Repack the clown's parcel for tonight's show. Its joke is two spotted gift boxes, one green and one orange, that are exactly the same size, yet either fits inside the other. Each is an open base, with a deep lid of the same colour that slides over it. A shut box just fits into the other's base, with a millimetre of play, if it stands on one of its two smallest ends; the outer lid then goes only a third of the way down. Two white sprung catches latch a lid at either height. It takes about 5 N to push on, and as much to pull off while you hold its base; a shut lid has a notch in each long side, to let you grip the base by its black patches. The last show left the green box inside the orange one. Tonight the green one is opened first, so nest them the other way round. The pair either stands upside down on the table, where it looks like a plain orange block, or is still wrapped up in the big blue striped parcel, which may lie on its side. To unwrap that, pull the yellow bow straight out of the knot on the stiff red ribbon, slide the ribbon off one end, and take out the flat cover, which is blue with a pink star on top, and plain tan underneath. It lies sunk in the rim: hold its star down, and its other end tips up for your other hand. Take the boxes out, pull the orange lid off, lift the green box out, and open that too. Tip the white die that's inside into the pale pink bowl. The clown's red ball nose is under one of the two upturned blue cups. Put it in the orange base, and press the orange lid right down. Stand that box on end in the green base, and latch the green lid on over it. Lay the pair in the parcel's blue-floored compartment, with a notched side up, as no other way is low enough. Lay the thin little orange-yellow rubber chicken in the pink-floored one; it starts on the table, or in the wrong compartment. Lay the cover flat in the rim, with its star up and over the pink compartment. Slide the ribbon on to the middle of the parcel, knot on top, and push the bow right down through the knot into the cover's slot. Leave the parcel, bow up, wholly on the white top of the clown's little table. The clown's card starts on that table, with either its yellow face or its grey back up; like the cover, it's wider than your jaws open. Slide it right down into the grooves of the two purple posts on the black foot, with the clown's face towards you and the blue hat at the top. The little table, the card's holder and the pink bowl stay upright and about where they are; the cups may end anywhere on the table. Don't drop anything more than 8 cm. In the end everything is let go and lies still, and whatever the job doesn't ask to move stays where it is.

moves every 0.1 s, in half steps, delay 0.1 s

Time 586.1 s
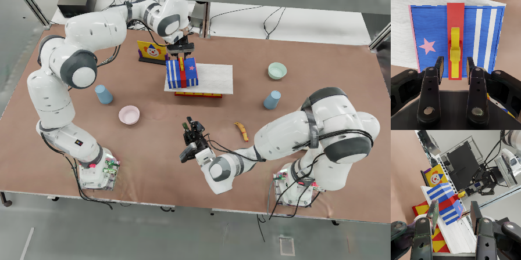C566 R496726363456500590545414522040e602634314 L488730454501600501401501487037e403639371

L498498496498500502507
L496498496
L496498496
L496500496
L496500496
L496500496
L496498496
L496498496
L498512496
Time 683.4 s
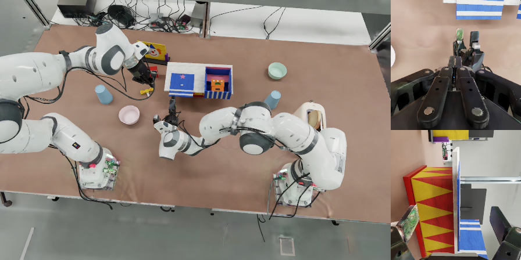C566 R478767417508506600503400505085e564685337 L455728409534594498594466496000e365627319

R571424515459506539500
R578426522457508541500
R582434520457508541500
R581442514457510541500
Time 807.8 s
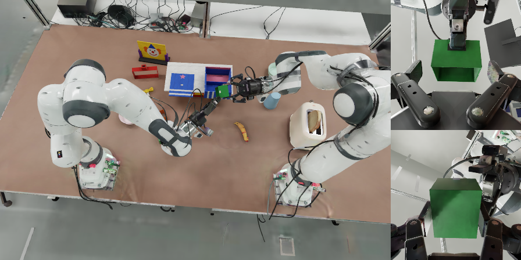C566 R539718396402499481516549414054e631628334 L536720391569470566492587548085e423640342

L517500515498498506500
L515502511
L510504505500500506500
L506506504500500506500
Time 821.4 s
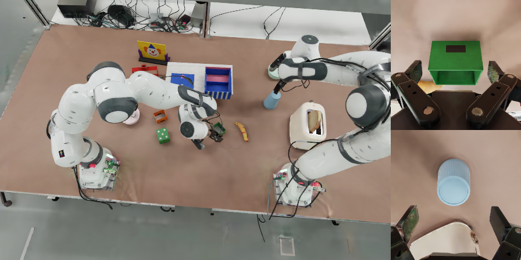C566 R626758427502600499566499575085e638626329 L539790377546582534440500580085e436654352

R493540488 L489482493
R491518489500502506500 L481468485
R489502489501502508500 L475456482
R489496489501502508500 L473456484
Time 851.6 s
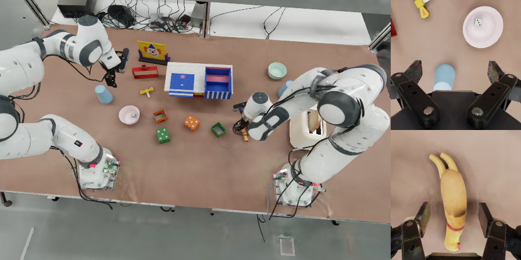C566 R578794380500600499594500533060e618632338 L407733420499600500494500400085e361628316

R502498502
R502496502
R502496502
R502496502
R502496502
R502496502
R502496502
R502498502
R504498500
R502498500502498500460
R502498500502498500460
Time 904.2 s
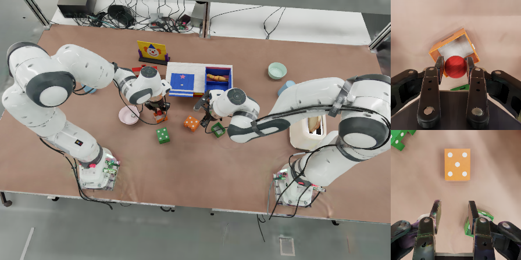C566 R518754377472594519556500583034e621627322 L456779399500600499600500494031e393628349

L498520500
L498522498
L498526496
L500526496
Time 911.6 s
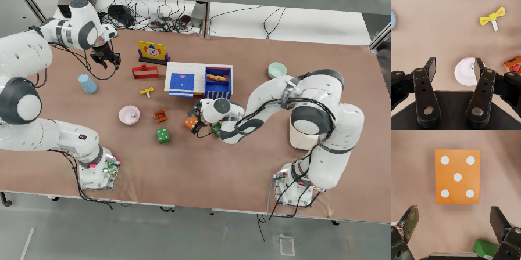C566 R510782382473594519556499583085e597640337 L399728436501600499600499493052e373625325

R498504500 L495500492
R500504498 L498502494
L498504494
L498504494
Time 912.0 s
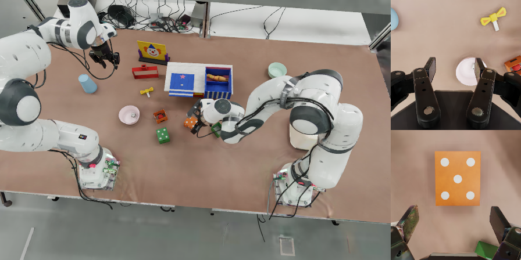C566 R510783383472594519556500583085e597641337 L398727436500600499600499492052e373625324

L498504494
L498504494
L498504494
L500504494
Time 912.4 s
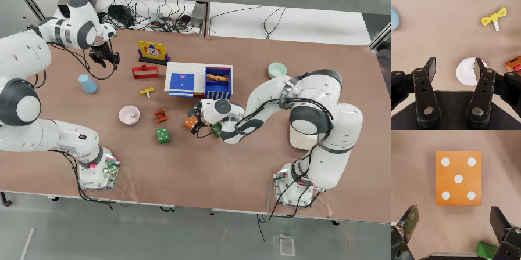C566 R510783382472594519556500583085e597641337 L398728436500600499600500493052e373625324

L500502494
hold
hold
hold
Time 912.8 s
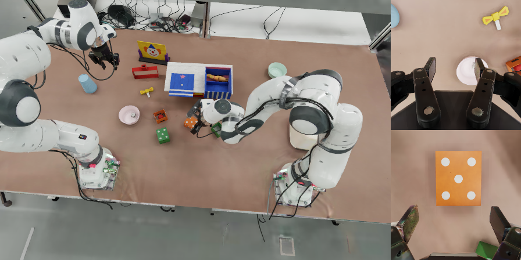C566 R510783382472594519556500583085e597641337 L398728435500600499600500494052e373625324

L504500502
L504500504
L504500504
R498510502 L502500504
R496520504 L502500504
R494526504 L502500504
R492526503 L502500504
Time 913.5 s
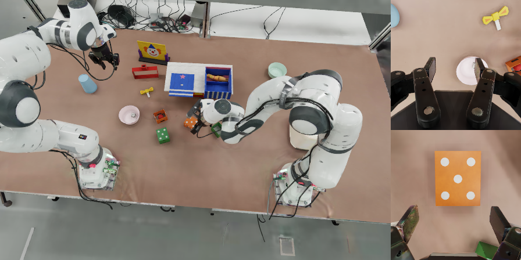C566 R510783383472594519556500583085e596641337 L398728435500600499600500494052e373625323

R490528505 L502500504
R486526507 L502500504
R485526509 L502500504
R483528511
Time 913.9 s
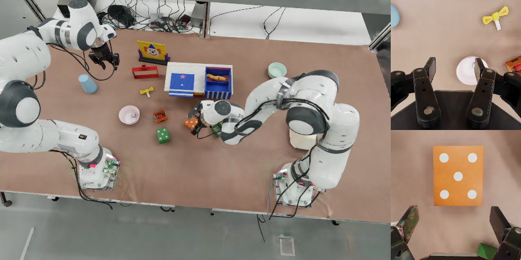C566 R510786382472594519556500583085e595643337 L398728435500600499600500494052e373625323

R481528511
R483524509
R485518509
R486514507
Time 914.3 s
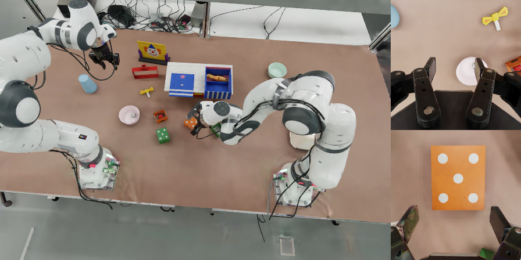C566 R509789383472594519556500583085e593644338 L398728435500600500600500494052e373625323

R488510507
R488508507
R488508507
R488508507
R488508507
R488508507
R490508507
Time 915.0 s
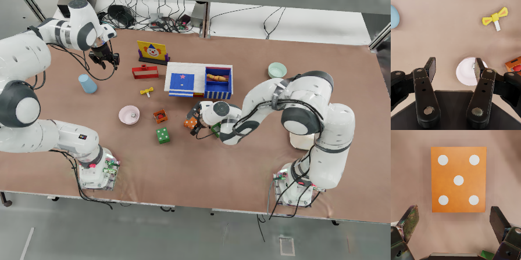C566 R509789383472594519556500583085e592645338 L398728435500600500600500494052e373625323

R492508505
R496506502
hold
hold
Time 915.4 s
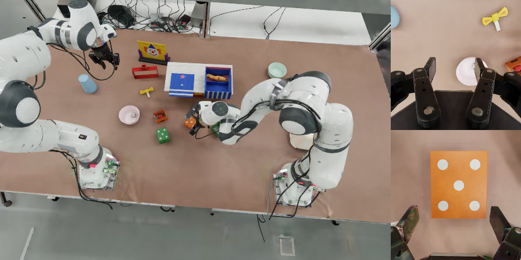C566 R508790384472594519556500583085e591646339 L398728435500600500600500494052e373625323

hold
hold
R500498500500500500460
R500498500500500500460
R500498500500500500460
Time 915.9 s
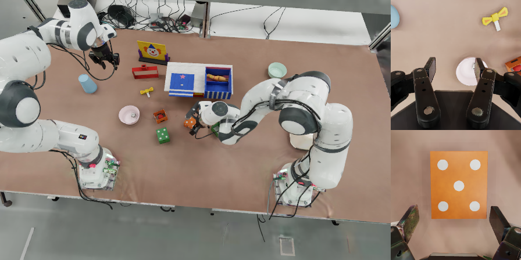C566 R508790384472594519556500583076e591646339 L398728435500600500600500494052e373625323

R502500500500500500460
R502500498500500500460
R502500498500500500460
R502500500500500500460
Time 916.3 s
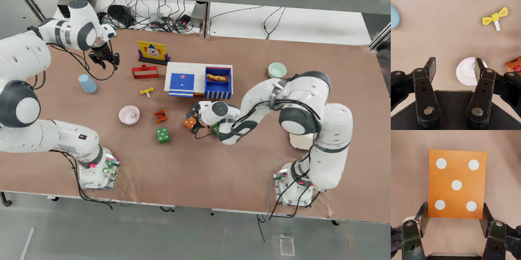C566 R508790384472594519556500583060e591646339 L398728435500600500600500494052e373625323

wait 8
R500462498
R500426498
R486386505500488500490
R477356512500478500490
R466344523502464500490
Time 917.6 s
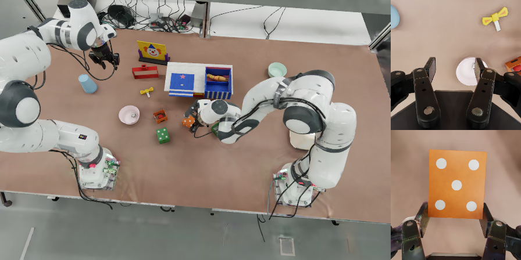C566 R505783384470594519554501584060e595643339 L398728435500600500600500494052e373625323

R460350529504456502490
R452374528506450502490
R446396522504446502490
R439422521504446502490
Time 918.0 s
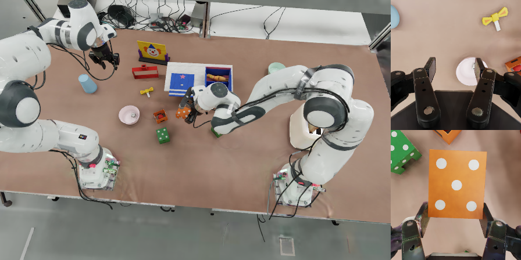C566 R497763388465592515536498593060e606637341 L398728435500600500600500494052e373625323

R435436519504446504490
R429454521504446506490
R423470522503446508490
R419488522501446510490
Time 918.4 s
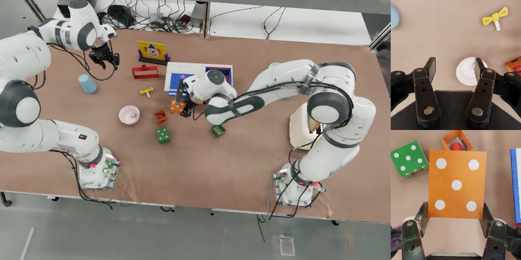C566 R489753392461591511511493599060e608638344 L398728435500600500600500494052e373625324

R418500524501446512490
R416516524501444514490
R414528525503444514490
R416542524503446516490
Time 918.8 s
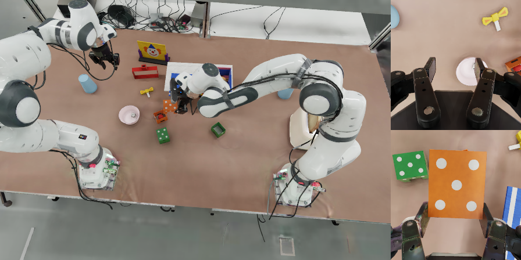C566 R480753396455589504485488598060e605645353 L398728435500600500600500494052e373625324

R418550524505450516490
R433540521503460514490
R447538516503470512490
R459532513501478510490
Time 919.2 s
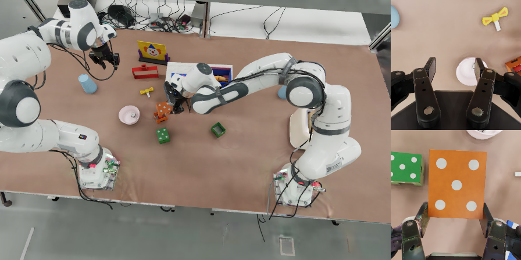C566 R471763399451587496465484592060e601655364 L398728435500600500600500494052e373625324

R469526510501482508490
R473514508501486508490
R476510504501490508490
R480506502500492506490
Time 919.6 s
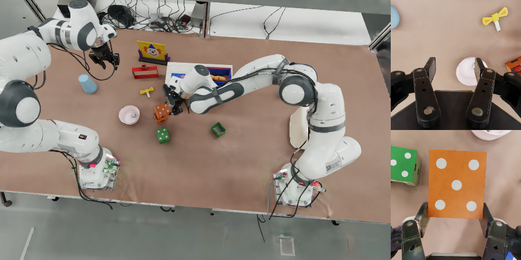C566 R468769400450586493459483590060e599662368 L398728435500600500600500494052e373625324

R482504501500494506490
R482502501500494506490
R482502503500494506490
R484504503502494506490
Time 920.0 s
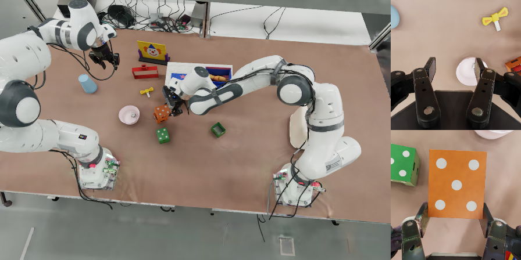C566 R468772400450586493459484590060e598664370 L398728436500600500600500494052e373625324

R484504503502494506490
R484500503502494504490
R486494505502496504490
R486488505502496504490
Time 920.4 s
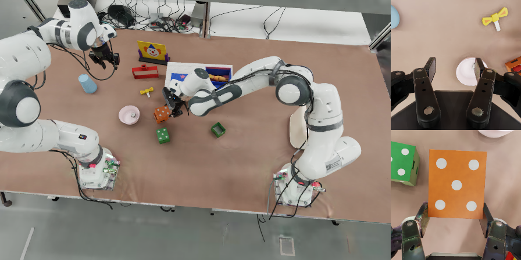C566 R468775400450586492458483589060e598666370 L398728436500600500600500494052e373625324

R486486507502496504490
R486486505500496504490
R486486505500496504490
R488486505500496504490
R488488505500496504490
R488488505500496504490
R488488505500496504490
R488488505500496504490
R488486505500496504490
R488488503
R492490499
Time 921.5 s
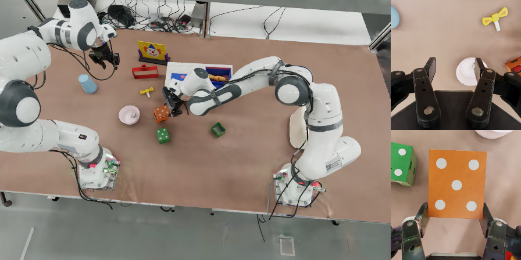C566 R467774401449586493458482589060e597666370 L398728436500600500600500494052e373625324

R494494494
R494494494
R494494494
R494494494
R494494494
R494494494
R496494494
R498496496
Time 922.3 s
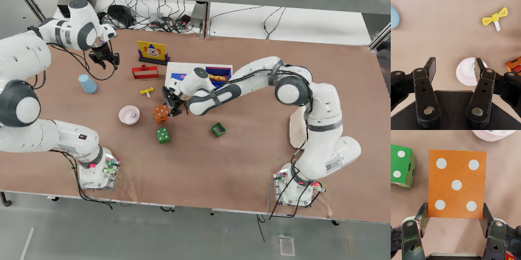C566 R466774401448585493457482589060e597667370 L398728436500600500600500494052e373625324

hold
hold
hold
hold
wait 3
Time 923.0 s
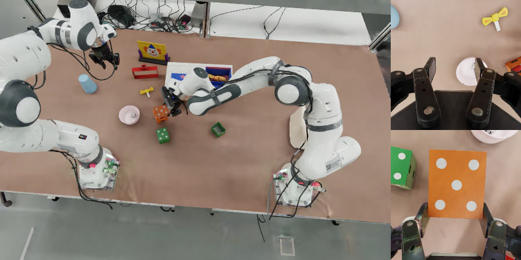C566 R466773400448585492457482588060e597667370 L398728436500600500600500494052e373625324

hold
hold
hold
hold
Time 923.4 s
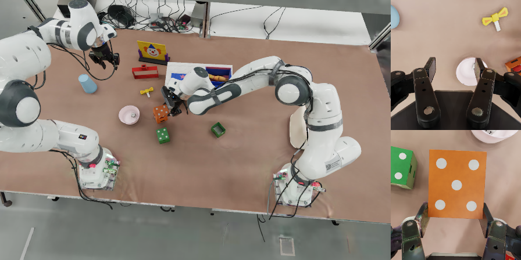C566 R466773400448585492457482589060e598667371 L398728436500600500600500494052e373625324

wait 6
R502502500502504500490
R504504502502510500490
R504510502502510502490
R506516502502512502490
R504522500502510500490
R504524500502510500490
R500524500502508500490
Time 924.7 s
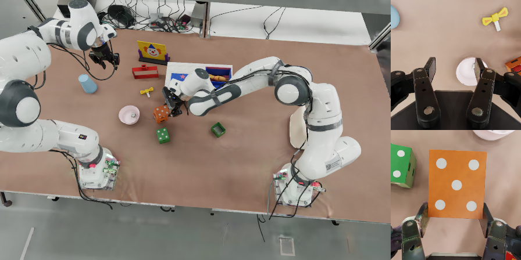C566 R467775401448585493458482589060e597667371 L398728436500600500600500494052e373625324

R498522500502508500490
R496520502502508500490
R492518505502508500490
R484512507502508502490
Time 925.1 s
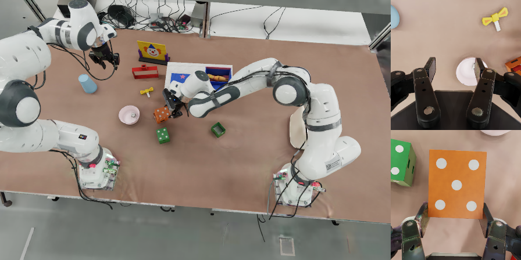C566 R467779400448585493459483589060e596668371 L398728436500600500600500494052e373625324

R479506512502508502490
R471502514502508502490
R469500516502508502490
R467500517502506498490
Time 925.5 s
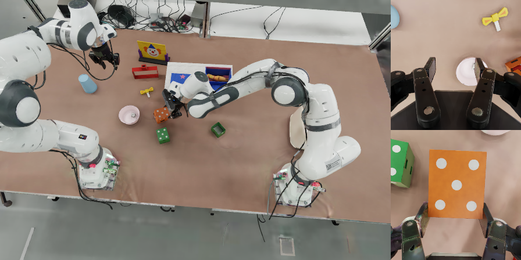C566 R466780401447585493459482590060e595670371 L398728436500600500600500494052e373625324

R469502516502506496490
R471504516499506490490
R473504514497506488490
R475504514495506486490
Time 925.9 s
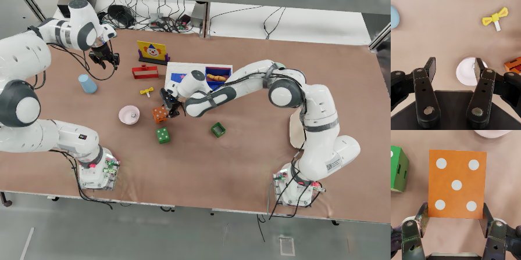C566 R463780402449586492459483590060e593672371 L398728436500600500600500494052e373625324

R475504514495508484490
R475506516495508484490
R475508516497508484490
R475508514497508484490
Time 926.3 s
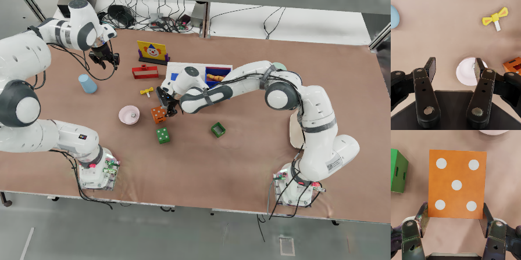C566 R461780402455589489458489590060e590674369 L398728436500600500600500494052e373625324

R475510514497508484490
R475510516495508482490
R475512516495508482490
R475514518497508482490
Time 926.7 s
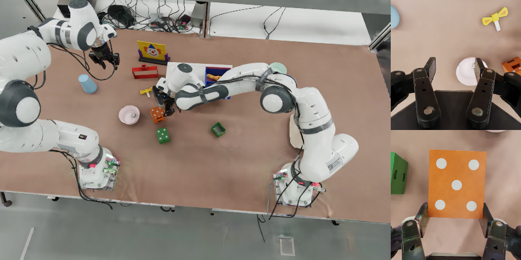C566 R460780403463592486457496590060e586678368 L398728436500600500600500494052e373625324

R473518518497508484490
R477516518499508488490
R481516515501508492490
R487514515504508496490
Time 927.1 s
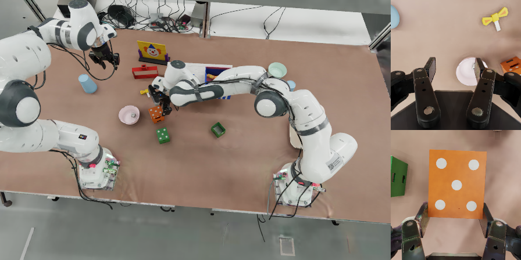C566 R457781403469593483456502590060e582683367 L398728436500600500600500494052e373625324

R491510513504508496490
R495506512504508496490
R495504512504508496490
R495502510506508496490
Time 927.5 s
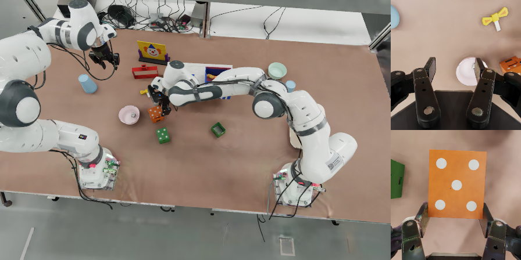C566 R457782404469593483457502590060e581685367 L398728436500600500600500494052e373625324

R495500510506508496490
R495500510506508496490
R495498510506508496490
R495498510506508496490
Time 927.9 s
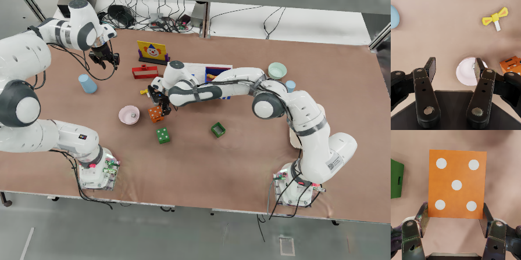C566 R457782404469593483457502590060e581686367 L398728436500600500600500494052e373625324

R495498510504508496490
R495500510504508496490
R495500510504508496490
R495500510504508498490
R495500508506508498490
R495500508506508498490
R495500508506508498490
R495500508506508498490
R495500508506508498490
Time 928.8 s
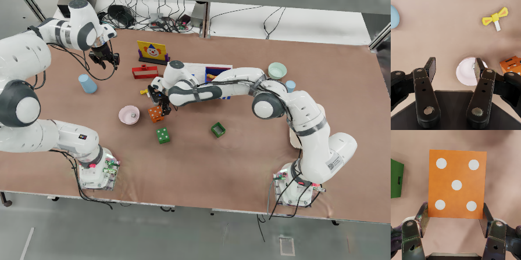C566 R457783404469594483457503590060e581686366 L398728436500600500600500494052e373625324

R495498510506506498490
R497496508504504498490
R499496508
R501496508
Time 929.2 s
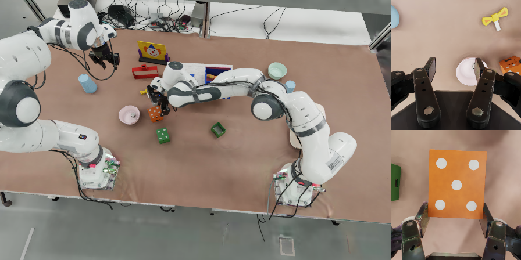C566 R456783404469594485459502591060e580686366 L398728436500600500600500494052e373625324

R503498508
R502498506
R504500504
R504500504
R504506504
R504514504
R502520504
R502526502
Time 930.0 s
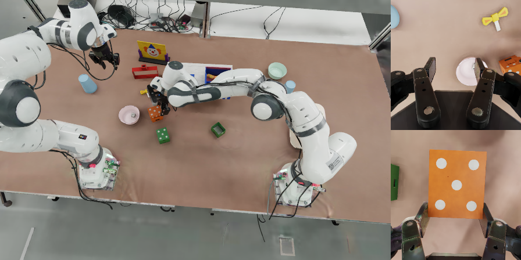C566 R456783405469594485460501591060e580686365 L398728436500600500600500494052e373625324

R500528502
R500534502
R500538502
R498538504
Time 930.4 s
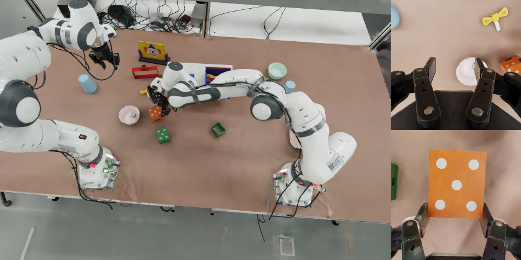C566 R456785405470594485460502592060e580687365 L398728436500600500600500494052e373625324

R498536504
R496530506
R496524506
R498526504
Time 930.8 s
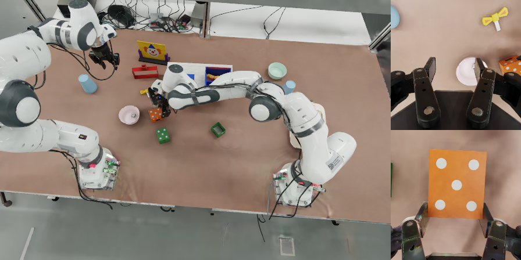C566 R456789405470594485460502592060e579689366 L398728436500600500600500494052e373625324

R498528504
R498528504
R498522504
R498522502
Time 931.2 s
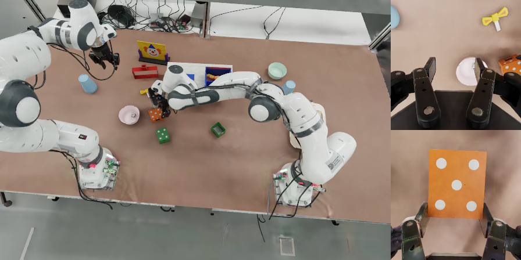C566 R456790405470594485461502592060e579690366 L398728436500600500600500494052e373625324

R498522502
R498522502
R498522502
R500522502
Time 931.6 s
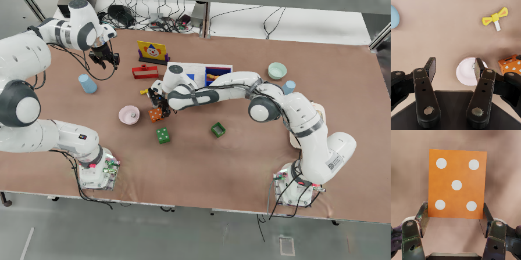C566 R456790405470594485461502592060e579690365 L398728436500600500600500494052e373625324

R500522502
R500522502
R500494502
R500464502
R506430502504498498490
R514398499506498496490
R543368487511496485490
R572352476518496477490
